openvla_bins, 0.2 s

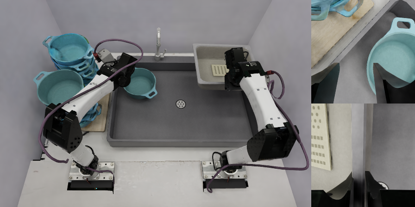R 332 -87 901, 42 8 90, 1 100 -9, 13. L -196 -117 939, -47 -28 84, 73 -65 19, 47. Camera 975, 2 -50 -87

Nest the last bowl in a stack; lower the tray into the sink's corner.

128 128 128 128 128 128 0 135 133 147 128 128 131 129
